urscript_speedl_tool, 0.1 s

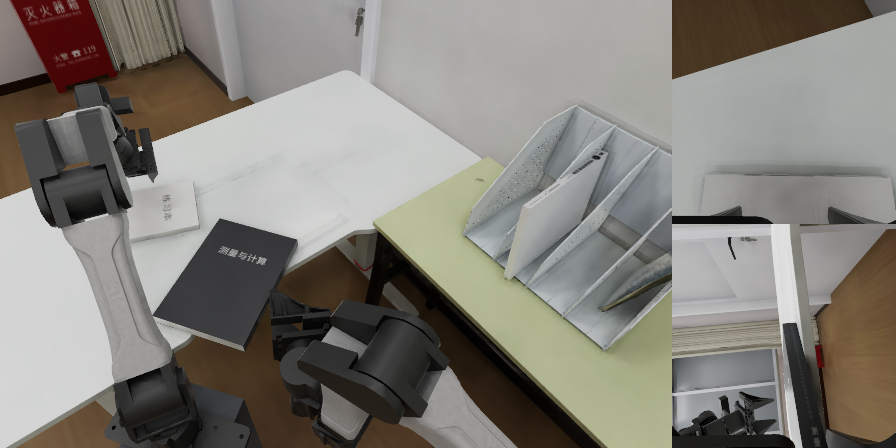R -98 689 405, -16 9 98, -4 99 -9, 69. L -432 660 698, -18 81 55, 95 1 31, 74. Camera 716, 2 75 66, 100 -2 0

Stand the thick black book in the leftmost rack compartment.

speedl(in_tool([0.007, 0.004, -0.001, 0.00, 0.00, 0.00]), a=5) # right
rq_move(21) # right
speedl(in_tool([0.000, 0.000, 0.000, 0.00, 0.00, 0.00]), a=5) # left
rq_move(0) # left
